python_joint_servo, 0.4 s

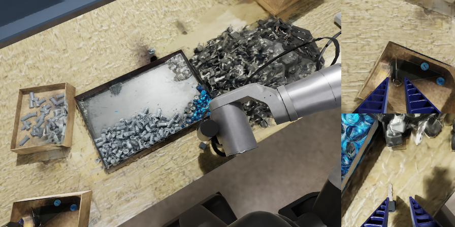R joints 52 -147 -69 -132 -104 65 45, 276 -189 39, 7 -13 -99, -84 -53 1, 31. L joints 2 80 34 -121 82 95 65, 341 414 107, 41 0 -91, -1 -100 0, 24. Camera 235 3 757, 25 -15 -96, -50 -87 1
right.servo_j([0.914, -2.562, -1.199, -2.297, -1.810, 1.135, 0.786])
right.gripper.move(0.031)
left.servo_j([0.029, 1.391, 0.602, -2.115, 1.439, 1.665, 1.137])
left.gripper.move(0.024)

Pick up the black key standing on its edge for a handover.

right.servo_j([0.905, -2.606, -1.213, -2.292, -1.816, 1.130, 0.849])
right.gripper.move(0.032)
left.gripper.move(0.025)
